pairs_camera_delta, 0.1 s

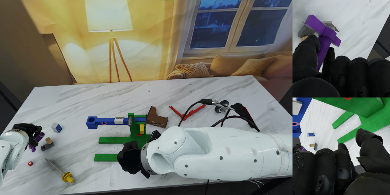R -46 190 548, 6 28 96, 98 -18 -1, 27, tips 14 -126 203, 26 -148 199, -1 -111 118, 8 -116 107, 22 -114 97. L -492 193 703, 8 64 76, -56 -60 57, 19, tips -10 141 196, -1 158 188, -10 125 107, -2 127 93, 8 125 80. Camera 704, -2 -72 -70

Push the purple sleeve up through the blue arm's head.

R: position x=+0 y=+0 z=+0 grip=+2 thumb thumb_x=+0 thumb_y=+0 thumb_z=+0 index index_x=+0 index_y=+1 index_z=+0 | L: position x=+11 y=+12 z=-13 rotation rx=+4.8 ry=+5.0 rz=-6.0 grip=-19 thumb thumb_x=+0 thumb_y=+0 thumb_z=+0 index index_x=+0 index_y=+0 index_z=+0
